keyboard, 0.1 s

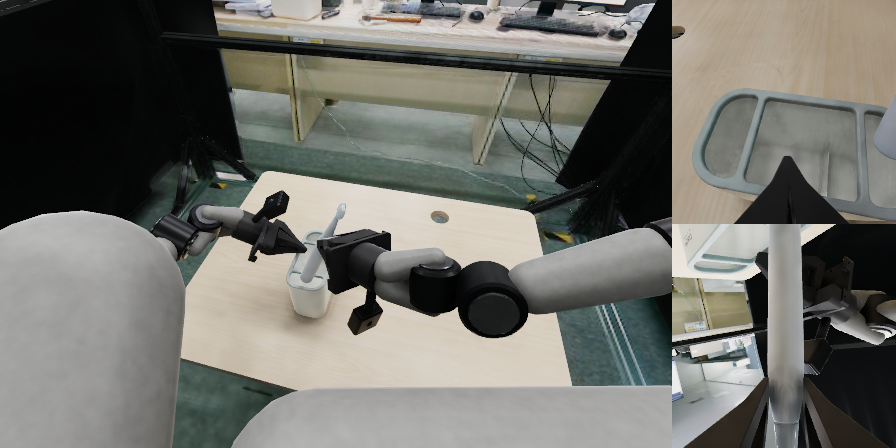R -16 399 341, -56 41 72, -83 -22 -51, 21. L -75 518 431, 87 50 -6, -8 1 -100, 0. Base. Camera 642, -1 72 69, 100 1 0

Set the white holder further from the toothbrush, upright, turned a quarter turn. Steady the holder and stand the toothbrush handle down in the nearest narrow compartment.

R> a2 f4 x6
